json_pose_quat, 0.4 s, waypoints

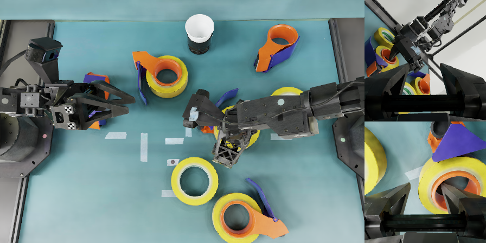R -4 -99 45, 0 2 -100, 92 -40 -1, 50. L 27 127 235, -1 -100 -1, -63 0 77, 50. Camera -135 -4 679, 28 4 -96, 1 -100 -4
{"right": {"position": [-0.004, -0.099, 0.045], "rotation": [0.009, -0.837, -0.547, -0.006], "gripper": 0.050}, "left": {"position": [0.027, 0.127, 0.235], "rotation": [0.664, 0.667, -0.242, 0.234], "gripper": 0.050}}

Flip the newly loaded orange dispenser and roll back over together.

{"right": {"position": [-0.004, -0.104, 0.036], "rotation": [0.001, -0.841, -0.541, 0.000], "gripper": 0.000}}
